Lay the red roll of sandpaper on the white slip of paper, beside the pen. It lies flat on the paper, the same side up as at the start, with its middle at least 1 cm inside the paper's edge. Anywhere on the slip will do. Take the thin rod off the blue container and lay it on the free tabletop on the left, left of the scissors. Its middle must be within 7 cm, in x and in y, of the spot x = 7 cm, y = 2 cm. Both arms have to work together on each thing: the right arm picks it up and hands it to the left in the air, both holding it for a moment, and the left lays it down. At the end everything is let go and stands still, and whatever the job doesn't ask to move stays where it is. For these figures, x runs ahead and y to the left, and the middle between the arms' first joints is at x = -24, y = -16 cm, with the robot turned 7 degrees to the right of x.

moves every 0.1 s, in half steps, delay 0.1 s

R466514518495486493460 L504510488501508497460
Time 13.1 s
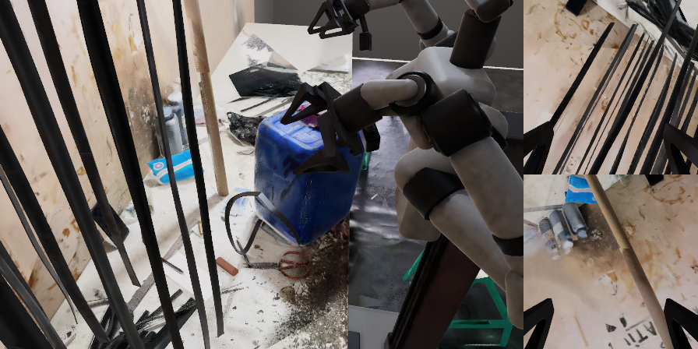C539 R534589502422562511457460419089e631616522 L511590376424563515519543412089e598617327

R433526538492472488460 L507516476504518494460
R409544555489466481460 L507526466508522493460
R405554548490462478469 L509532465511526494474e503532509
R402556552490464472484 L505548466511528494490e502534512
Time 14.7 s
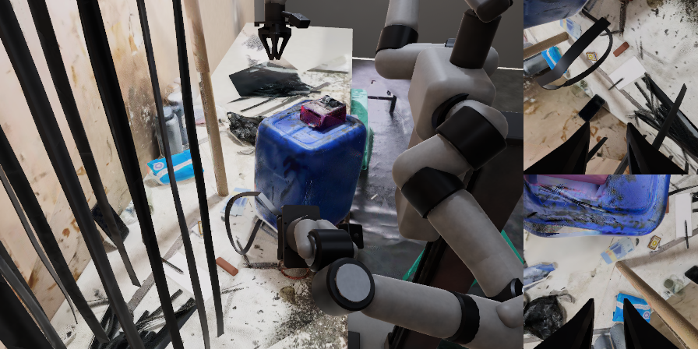C539 R511612515503595470427481435023e590549522 L511643375477578558503560420029e594627327

R569478461510550480500e573416436 L511560524498500465500
R539484478507530491500e550452461 L507534513499500479500
R508486493504510501500 L503514503499500492500
R495494504 L499502496
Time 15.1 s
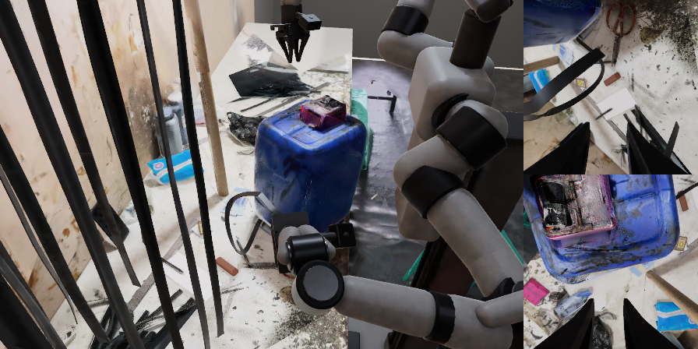C539 R522610507509596473411495454023e600536513 L513652379492581558513558420029e590623325

R497498503
R497498503
R497498503
hold
hold
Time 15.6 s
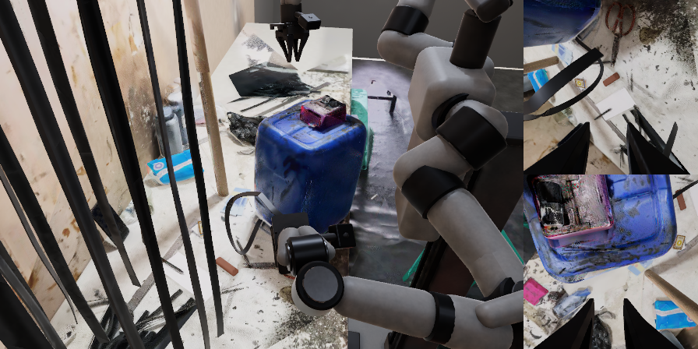C539 R522609507508596473411494455023e600536513 L513652379493581558513558420029e590623325

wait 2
R485532499515488512500 L498502501502498499500
R471564495528476524500 L498504501503496497500
R468574488531464529500 L498506501503494497500
R471574491529462528500 L498508501502494495500
R469566496527456529500 L499510503504496494500
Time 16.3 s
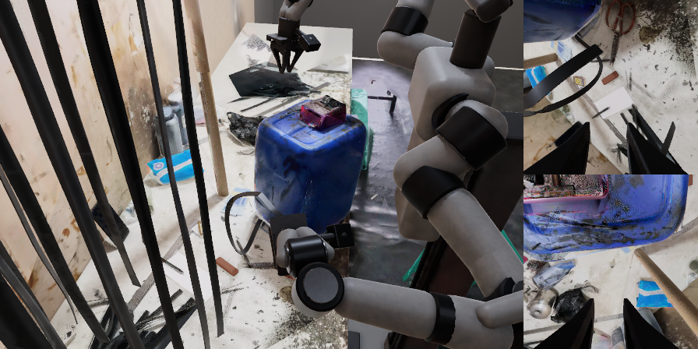C539 R516619508493599492421489440023e599537514 L512652378492581558516558420029e591623325

R473562495524452526500 L499510504505496496500e501518508
R474558499520450521500 L499508503503496497500e503520509
R476556498519448517500 L496504499501494497500
R484550497514444510500 L495504504503496497500
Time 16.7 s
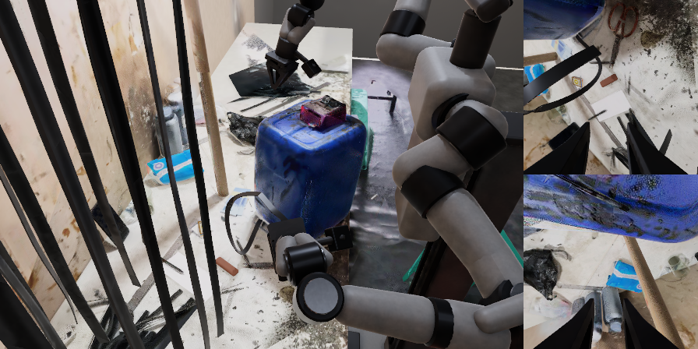C539 R509630510476597505446491416023e597544519 L512655378493580560522560423029e591625326

R495546491511442502500 L498508505503496497500
R503534497511442494500 L497508503503496497500
R508528504513444489500e478554527 L496506501503494497500
R516518503512446481500e467538514 L497506503505494496500
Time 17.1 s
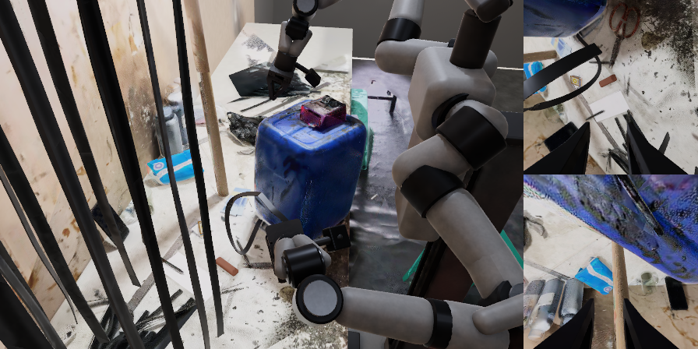C539 R508637509473596504485500401023e593552524 L512656379494579560525560424029e591626326

R524516496509450471500 L497506503505496496500
R533508493512456462500 L497508503502496495500
R537504489517460458500 L496508501502494495500
R540498482519464453500 L497508503503496497500
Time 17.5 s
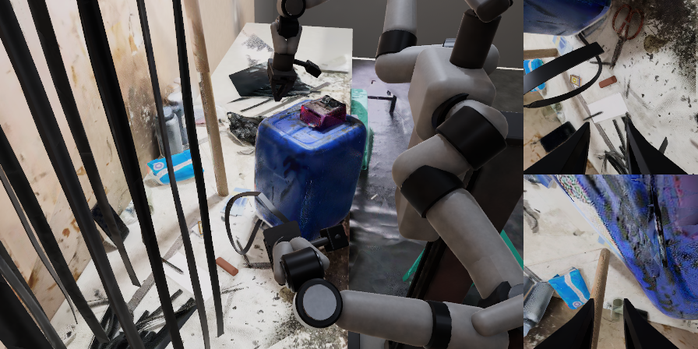C539 R512638507490599503520505402023e584554522 L511657379494578562530561426029e591627326

R539492478523470450500 L497508503503496497500
R536488470523474450500 L496508501503494497500
R532488463523478450500 L496506501503494497500
R521498480515488469500 L499504503
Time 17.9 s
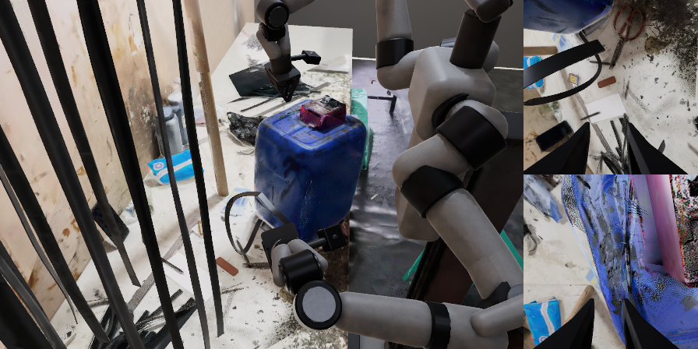C539 R518634501520596517541507409023e570549512 L511658379494578563533561428029e591627326

R509504497509496488500
R505502507
R504502505
R503502503
